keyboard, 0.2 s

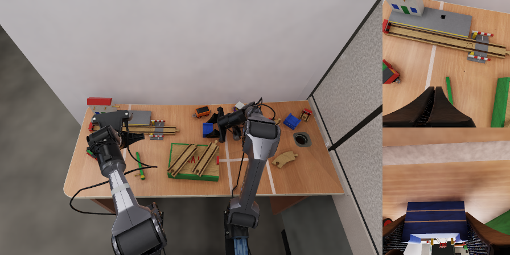R 82 901 513, -70 71 1, -1 0 -100, 56. L -238 720 369, -9 89 45, 98 0 19, 1. Camera 921, 0 86 50, 100 0 0

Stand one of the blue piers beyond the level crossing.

R> x11
